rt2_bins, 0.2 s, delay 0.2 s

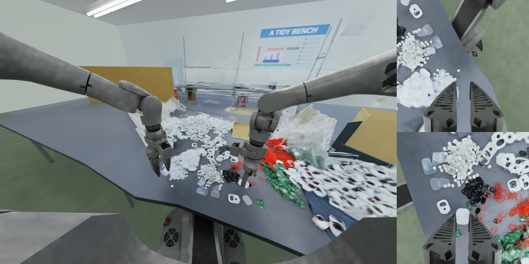R 136 -206 62, 0 -1 -100, 84 -54 0, 38. L 155 201 111, 0 0 -100, -68 73 0, 42. Base. Camera -238 28 561, 87 0 -50, 1 -100 1

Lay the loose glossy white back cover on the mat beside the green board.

0 108 101 125 129 131 111 183 128 128 128 128 128 128 164 128 128 128
